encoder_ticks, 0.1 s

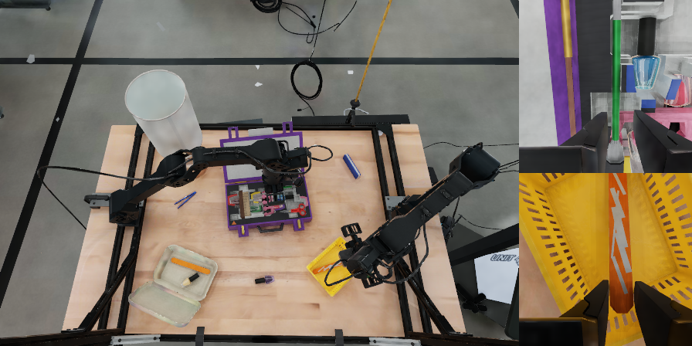R joints 41 77 39 -39 4 23, -143 -265 63, -6 22 -97, 96 29 0, 16. L joints 13 143 130 -73 -1 5, 97 -29 69, 1 -7 -100, -99 -11 0, 16. Camera -299 4 1055, 41 1 -91, 1 -100 -1
2511,2922,2488,1607,2099,2312,16,2193,3679,3522,1220,2042,2109,16

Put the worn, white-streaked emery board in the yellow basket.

2512,2933,2483,1615,2097,2311,0,2193,3679,3522,1220,2042,2109,16
